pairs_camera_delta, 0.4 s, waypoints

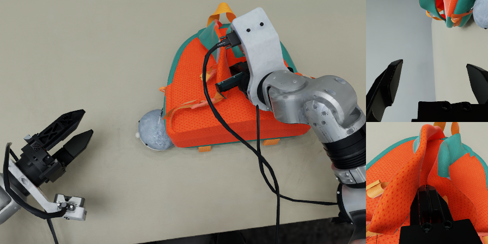R 87 -90 616, -33 -36 87, 89 -44 16, 0. L -158 6 576, 69 -65 32, -9 37 93, 82. Camera 681, 0 -35 -93

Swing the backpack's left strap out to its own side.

R: position x=-38 y=-18 z=-17 rotation rx=-0.2 ry=-1.0 rz=-0.9 | L: rotation rx=+0.0 ry=+0.0 rz=+0.1 grip=+1
